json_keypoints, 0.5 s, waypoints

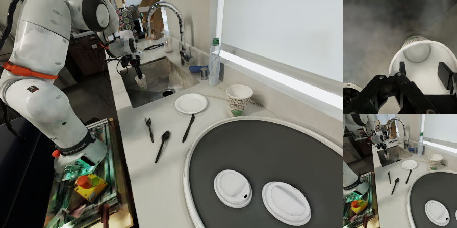R 378 555 -70, -1 -2 -100, 0 100 -2, 50. Camera 276 -495 435, 20 71 -67, 91 -39 -15
{"arm": {"points": [379.2, 557.1, 50.3, 377.8, 520.3, -69.2, 377.6, 590.2, -70.2]}}

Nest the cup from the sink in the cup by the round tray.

{"arm": {"points": [377.0, 555.6, 37.7, 376.4, 521.3, -82.4, 376.2, 591.0, -82.1]}}
